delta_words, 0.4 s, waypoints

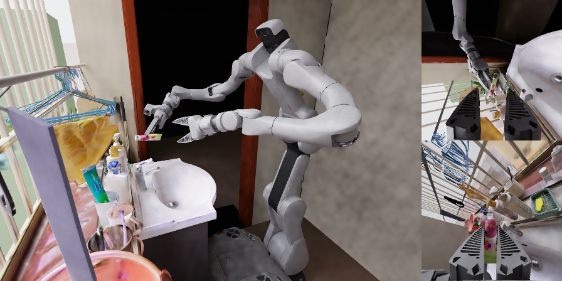R -318 362 1061, -25 37 -89, -35 83 44, 35. L -153 319 995, -73 33 60, 22 94 -24, 81. Base. Camera 620, 0 34 94, 100 0 0

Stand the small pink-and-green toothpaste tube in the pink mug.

R right 64 up 14 near 40 tipnear 32 cw 5 tipright 26 close 23 L right 0 tipaway 0 open 1 B500500500
